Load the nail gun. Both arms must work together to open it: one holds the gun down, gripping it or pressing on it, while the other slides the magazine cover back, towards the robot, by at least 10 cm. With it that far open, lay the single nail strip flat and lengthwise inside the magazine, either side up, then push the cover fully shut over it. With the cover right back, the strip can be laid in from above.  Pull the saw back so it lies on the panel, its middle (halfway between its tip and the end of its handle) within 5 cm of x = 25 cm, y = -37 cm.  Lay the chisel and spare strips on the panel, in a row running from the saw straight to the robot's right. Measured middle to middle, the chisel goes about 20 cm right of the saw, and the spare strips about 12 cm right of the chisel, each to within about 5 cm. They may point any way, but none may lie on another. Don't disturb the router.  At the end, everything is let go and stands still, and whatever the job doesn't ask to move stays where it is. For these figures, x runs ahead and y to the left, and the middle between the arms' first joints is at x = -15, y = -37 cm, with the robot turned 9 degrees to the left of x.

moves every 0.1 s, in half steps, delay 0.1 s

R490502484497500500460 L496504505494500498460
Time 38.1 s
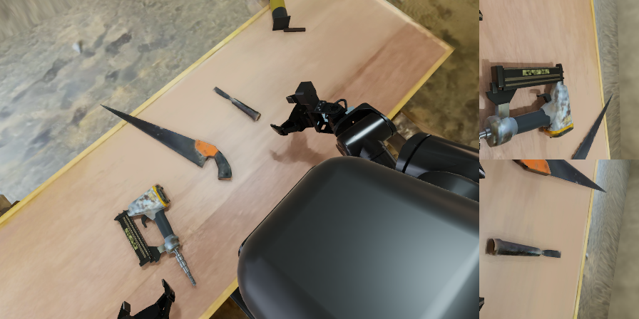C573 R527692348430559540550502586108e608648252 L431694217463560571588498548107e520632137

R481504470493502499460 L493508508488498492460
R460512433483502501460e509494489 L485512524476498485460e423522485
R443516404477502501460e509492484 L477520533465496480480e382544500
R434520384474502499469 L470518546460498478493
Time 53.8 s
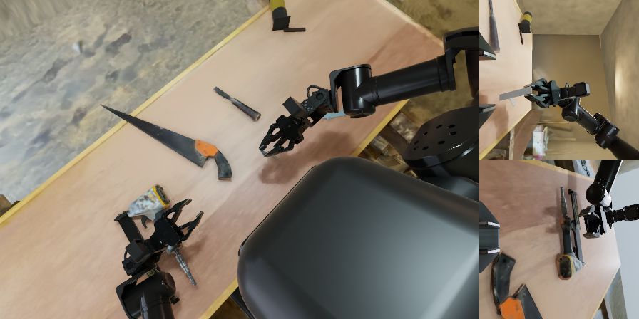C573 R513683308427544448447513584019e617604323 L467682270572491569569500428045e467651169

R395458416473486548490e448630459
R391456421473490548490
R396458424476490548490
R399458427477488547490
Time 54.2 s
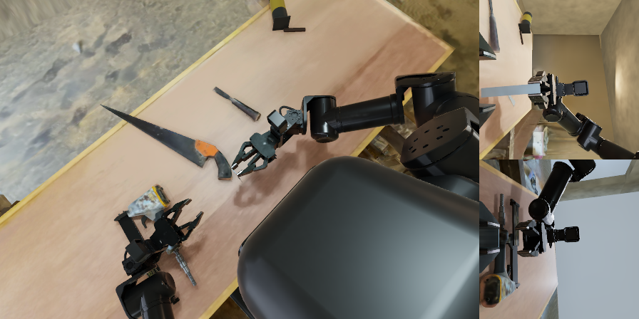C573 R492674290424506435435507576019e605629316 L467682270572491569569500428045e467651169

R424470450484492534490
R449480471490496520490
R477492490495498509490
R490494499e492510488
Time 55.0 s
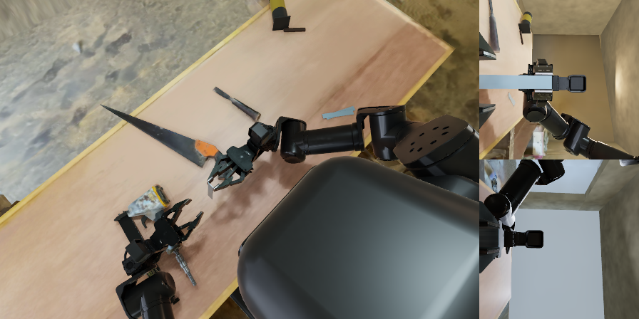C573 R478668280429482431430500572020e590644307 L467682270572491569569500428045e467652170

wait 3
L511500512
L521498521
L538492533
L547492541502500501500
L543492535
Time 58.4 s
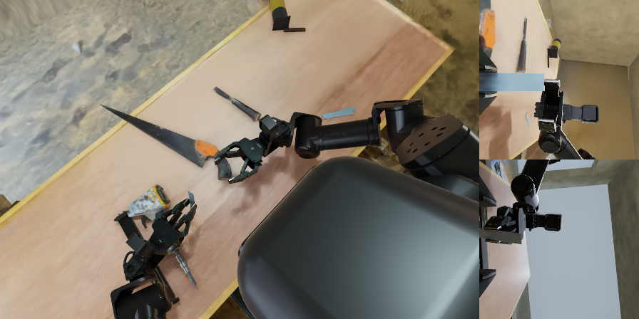C573 R483675292417493445445513582066e600639309 L461687272556511582583485446019e465646158

R511528515493540457500e565456504 L431528466451464505490
R507528514492540458500 L430526468452466506490e484462457
R502526515492542458500 L429526469451466505490e486472474
R501530514492540458500 L424522471452464506490
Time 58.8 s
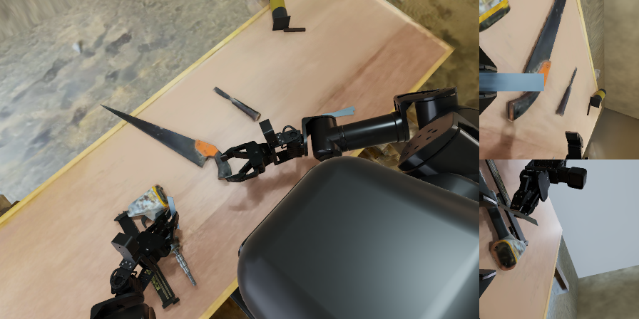C573 R484683296406524478486532594066e612630310 L444695264529549582594471483019e460637147

R501528514492540458500 L424520471452464506490
R498528517492540458500 L425520474452464506490
R497526516492540458500 L419518477454464507490
R490522518493540459500 L421516481454464507490
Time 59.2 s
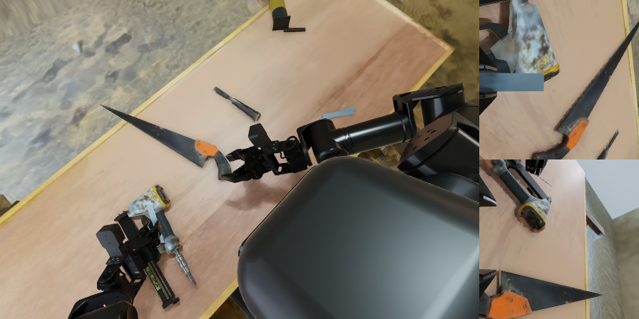C573 R485692300416555504527536589066e611631310 L429703256507578562595476520019e456638152

R487518521495540461500 L418516481452462506490
R486518522495542461500 L423514485456464504490
R486520522493542462500e430562465 L424514486461464505490
R486524522493542462500e419562458 L444510494473474503490
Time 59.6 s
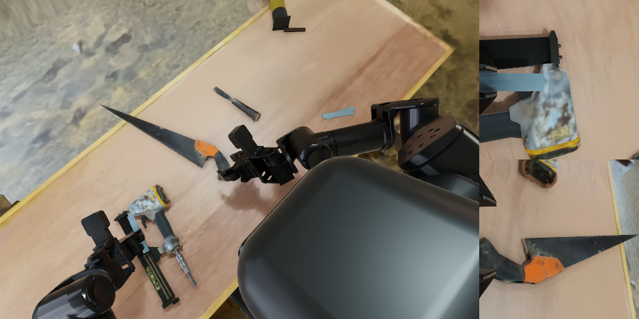C573 R485697303439576521560527576066e602639307 L415708251492594534587490548019e455645167

R489526525493542459500 L460506497483484501490
R487524523493540462500 L481504497492492501490
R486522525494538465500 L491500498
R490516518496528475500 L496498499e478482486
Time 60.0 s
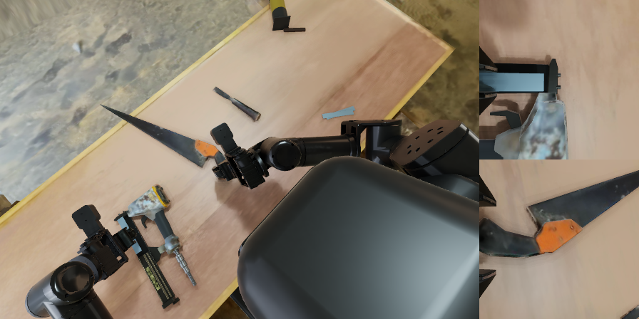C573 R485704306473591530585508553066e586649299 L409709250488597523582497557019e450644176

R490508515498518485500 L496498499e473476482
R495502512499510492500 L492502493
R495498509
R498498509
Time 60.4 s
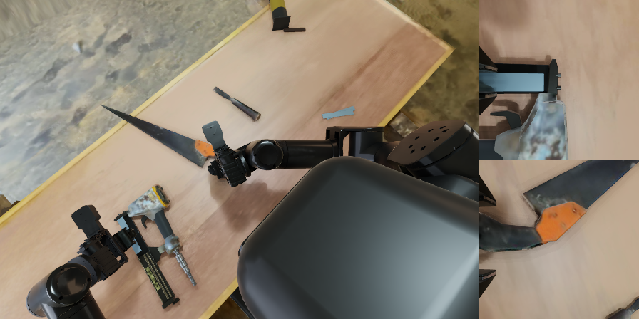C573 R484706307486594530590500543066e577651297 L409709250488597523582496557020e447642174

R498498509
R498496509
R498496509
R499498504
R499498504
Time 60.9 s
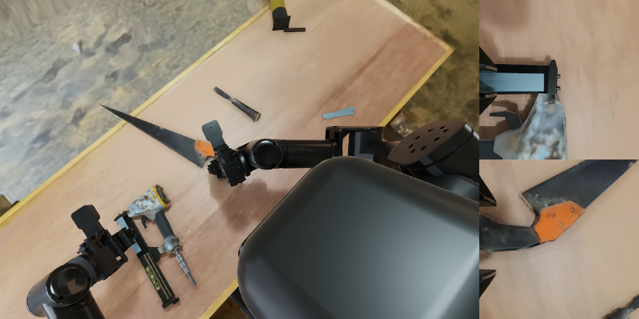C573 R484705308486594531591500543066e576651297 L409709250488597523582497558020e447642174

R499498504
R499498504
R499498504
R499498504
R500500503
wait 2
L500516497
L498534496
L501540493
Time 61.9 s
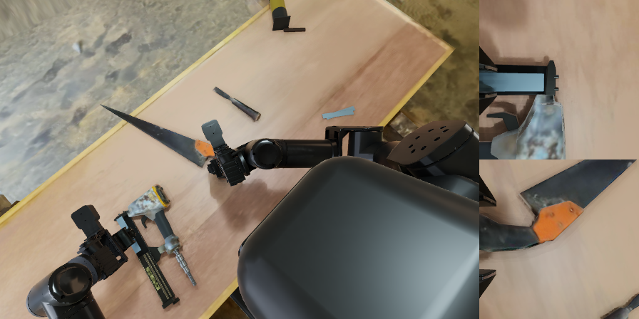C573 R484705308486594531591500542066e576651297 L408711250488596523582497558020e447641173

L505538494e484484491
L504528495e480482493
L500518494
L502508501498500499517
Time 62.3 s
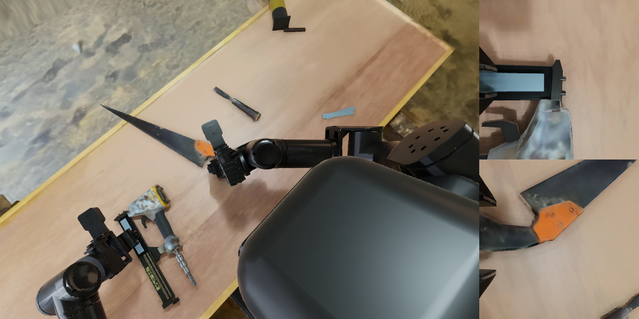C573 R484705308486594531591500542066e576651297 L408717249488597523582497558020e445639171

L500502500497500500517
L502500501500500500514
L505500504
hold
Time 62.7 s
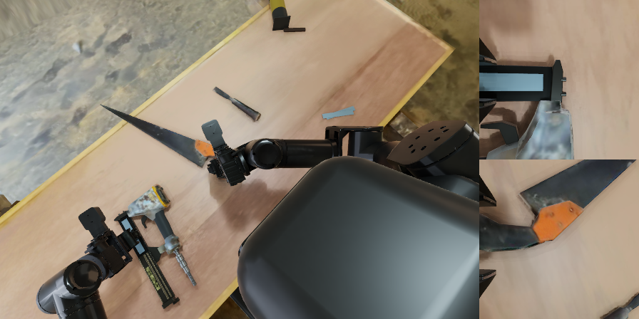C573 R484705308486594531591500542066e576651297 L408718249488597522581497558035e445639171

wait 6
L508484491
L513466482
L532458446499500502465
L553456413500500503465e518464388
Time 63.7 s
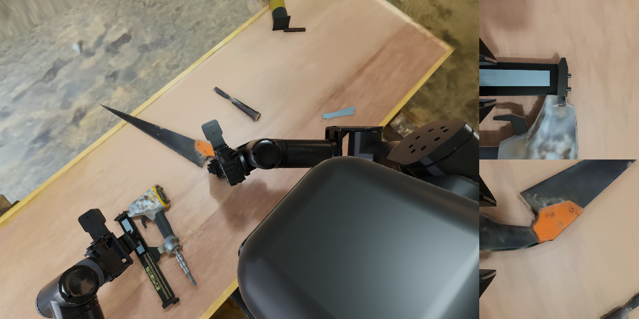C573 R484705308486594531591500542066e576651297 L411713246488597523581497558030e446638167

L570480384503500503477e530442356
L577498370
L589508365500502503500
L585506367
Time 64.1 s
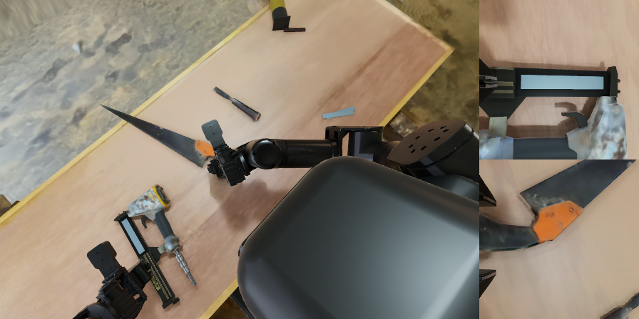C573 R484705308486594531591500542066e576651297 L426708222485595526581497558000e456625139

L592504365500502500500
L589504365502500501500
L580526381e603432434
L569546401498498499500
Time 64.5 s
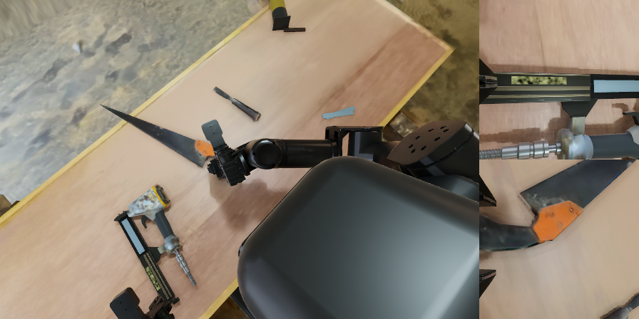C573 R484705308486594531591500542066e576651297 L440709201483594529582497557000e471612121

L538552448
L518554479
L500530500
L500510503
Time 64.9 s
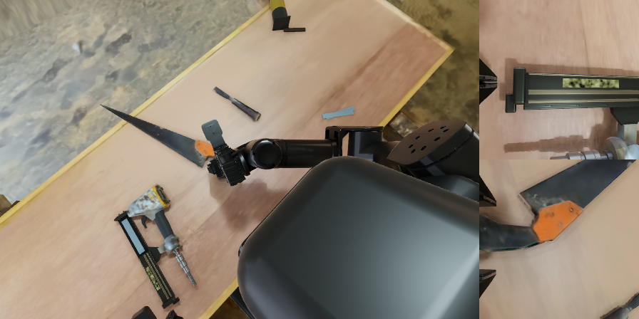C573 R484705308486594531591500542066e576651297 L447718191483594528581497558000e479609118

hold
hold
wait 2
L488500511
L480500523
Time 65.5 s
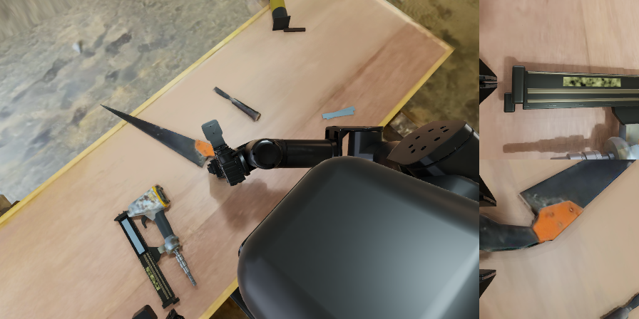C573 R484705308486594531591500542066e576651297 L447719192483594528581497558000e478610119

L465500546
L456500562
L441498579
L437496586
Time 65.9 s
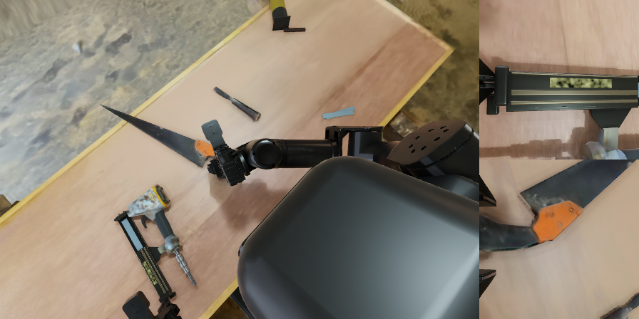C573 R484705308486594531591500542066e576651297 L439720202484595527581497558000e471619125

L435496589
L435496589
L444496579
L455496567
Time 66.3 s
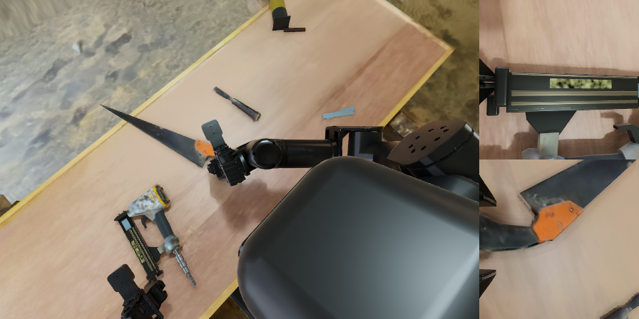C573 R484705308486594531591500542066e576651297 L428720216483595527581498558000e463628135

L470496546
L481496531
L492498515e502514513
L499500507e506510505
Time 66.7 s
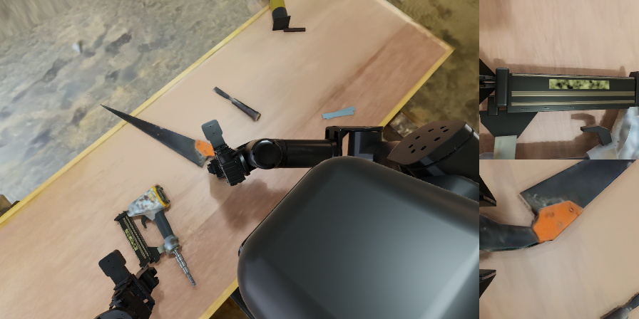C573 R484705308486594531591500542066e576651297 L423720224483595528581498558000e459633142

L502498504
hold
hold
hold
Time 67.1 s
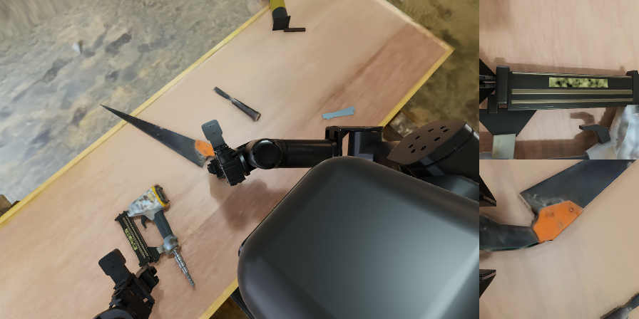C573 R484705308486594531591500542066e576651297 L423720224483594528581498558000e460633142

R496510505 L507492492
R492522509 L513486482
R484544515 L521462458508500507500
R477560517 L523440440517500515500
R485562514 L525430429520502520500
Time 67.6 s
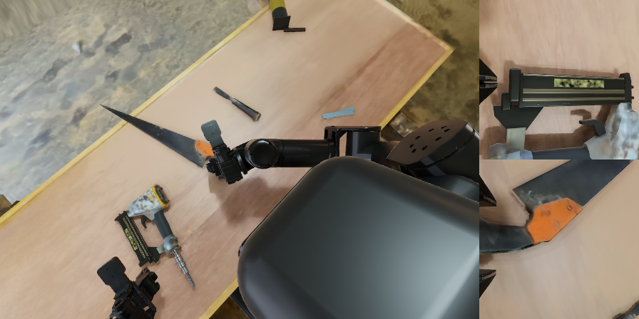C573 R482712311486594531591500542066e574651297 L425713220479592534581497558000e464628135

R489554509 L524426428521500521500
R492542503 L519446445515500513500
R494532500 L516470461508500507500
R496516499502500501460 L505486483503500505500
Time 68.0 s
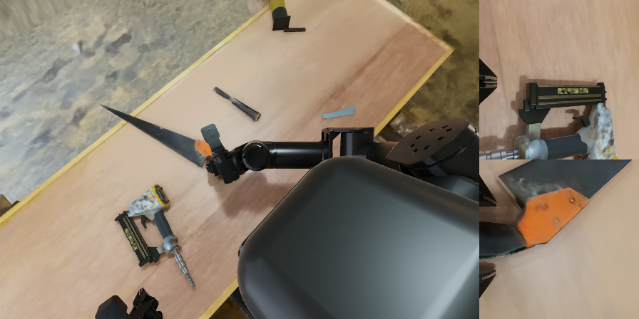C573 R480723313486594531591500542066e571651296 L428700210468583546582500558000e478612119

R496502499502500501460 L505498491
R495498496499500502471
R497498495499500502477
R497498495500500500477
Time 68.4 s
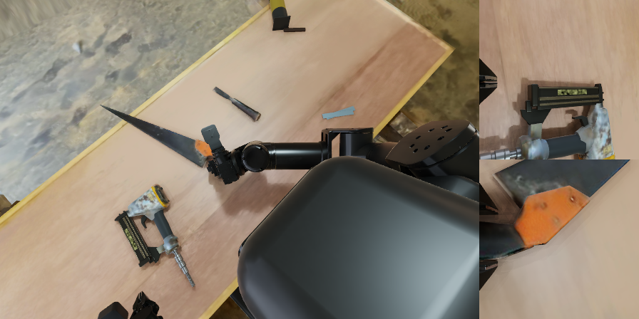C573 R480724313486594532591500542049e571652296 L428699208467582547582501558000e481610118

R497498495500500500477
R497498495
R498500496
R498500496
R497498497
R497498497
R498500496
R498500496
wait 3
R513498488
R528498480
R557498465
R578496454
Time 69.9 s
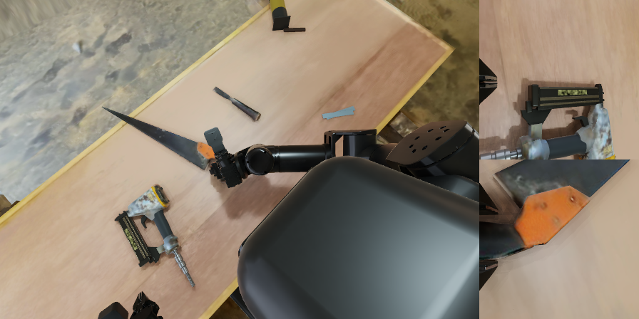C573 R485724310485594532591500541049e578652294 L428699208466582547582501558000e481610118

R589500445
R589500445
R589502445
R589502445e584486462
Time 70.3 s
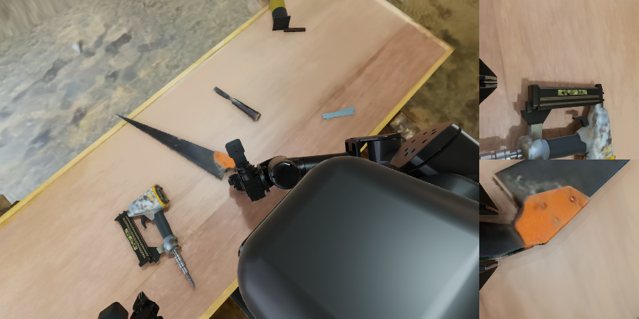C573 R501723300486594532591500541049e592651291 L428699208466582547582501558000e481610118

R588504442e582482458
R590504443
R590504446
R587504443
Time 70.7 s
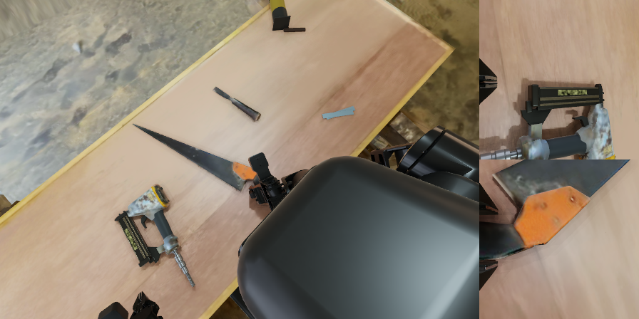C573 R518724290486593532591500541049e607647284 L428699208466582547582501558000e481610118

R569502452
R550502464e541478472
R526502483498498499520e523490477
R512502492498500499520
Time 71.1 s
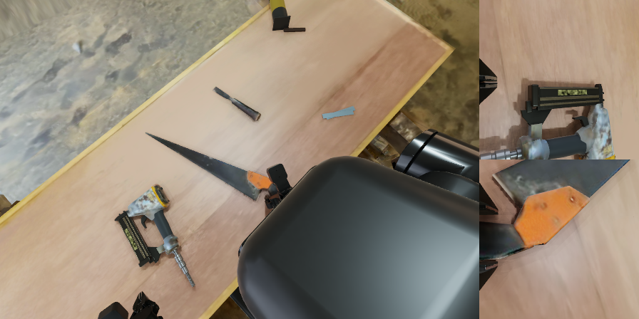C573 R530724282485594532591500542051e617642280 L428699208466582547582501558000e481610118

R503502497498500499516
R500500497497500500505
hold
hold
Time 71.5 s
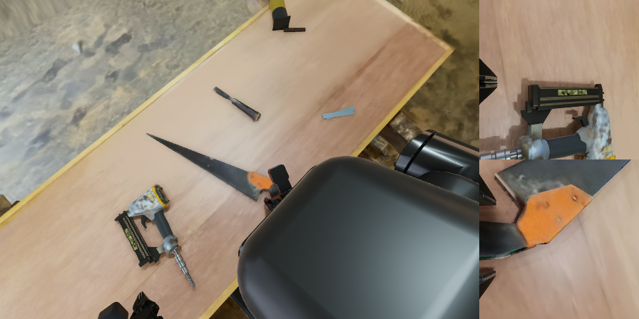C573 R530724282486594531591500541068e618642279 L428699208466582547582501558000e481610118

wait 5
R500482500
R500466500
R496438520502498501480
R491418537501494498480
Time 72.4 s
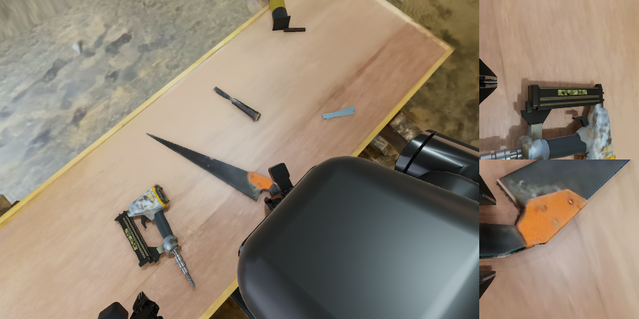C573 R530719282486594530591500542065e619641281 L428699208466582547582501558000e481610118

R473442585503488500486e495488551
R456474626503484503500e479490567
R456490653506484502500
R456492653506482502500
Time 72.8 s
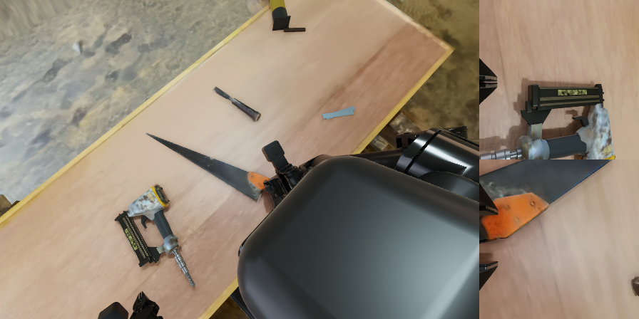C573 R526711298483595527586501551049e617638292 L428699208466582547582501558000e481610118

R457492652506482502500
R456490653506484502500
R457490652506484500500e446490562
R456490650506484500500e437492556
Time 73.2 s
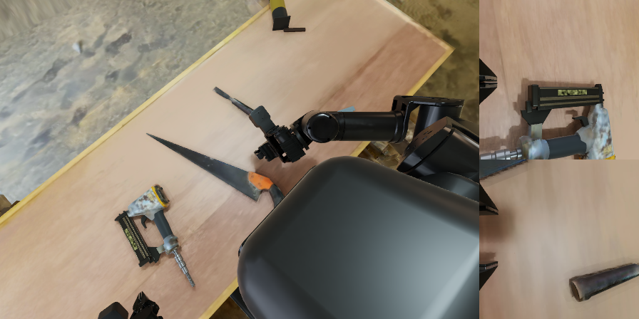C573 R517711329479594525576500565049e608634309 L428699208466582547582501558000e481610118

R451490646503484503500
R453488648503484503500
R456488637504484501500
R457488630503486500500
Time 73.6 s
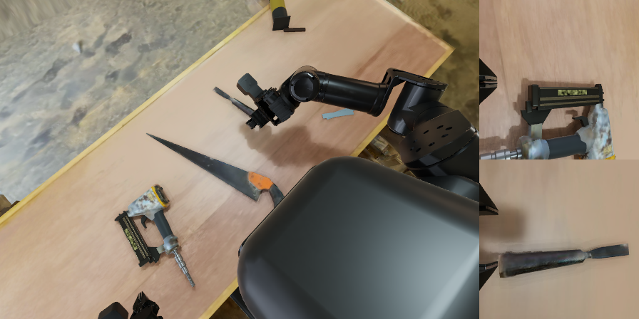C573 R509711356474594522567501574049e595630320 L428699208466582547582501558000e481610118

R466490596503490500500
R474488565504494501500
R486494528
R494496510
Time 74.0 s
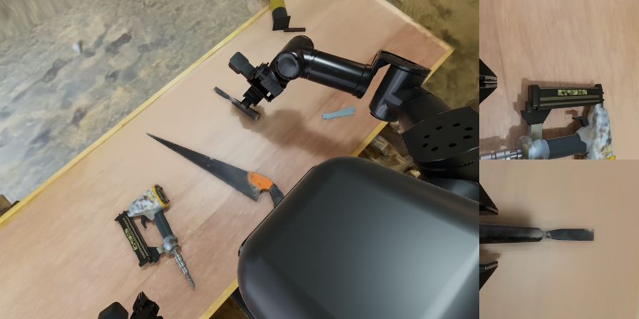C573 R505710370473594522563500578049e586627326 L428699208466582547582501558000e481610118

R496498502
R496498502
R496498502
R496498502
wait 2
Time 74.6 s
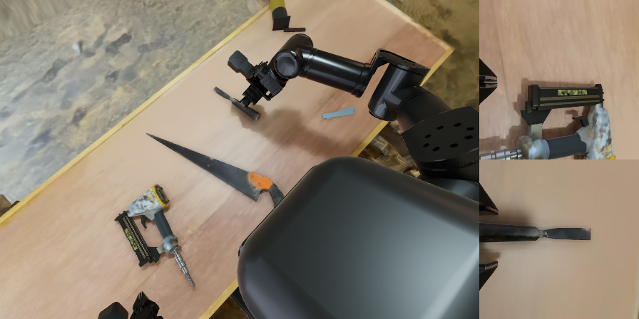C573 R505709370473594522563500578049e585627326 L428699208466582547582501558000e481610118

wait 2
R497514497
R494530495
R487550494
R486564495
R486554498
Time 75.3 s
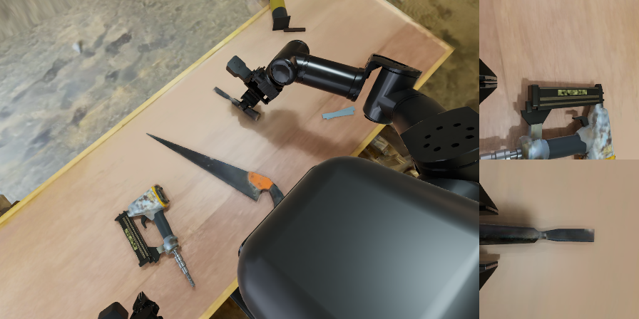C573 R502718370473594522563500578049e582629325 L428699208466582547582501558000e481610118

R488540505
R492518506500502500460
R497504500500502500460
R499498502500500500472
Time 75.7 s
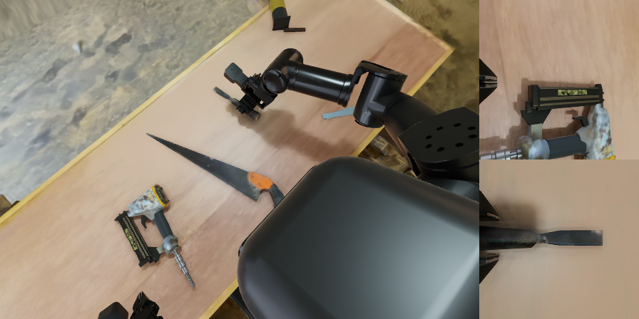C573 R501724370474594522563499578029e577631324 L428699208466582547582501558000e481610118

R499498502499500502479
R499498502499500502479
R499498502500500500479
hold
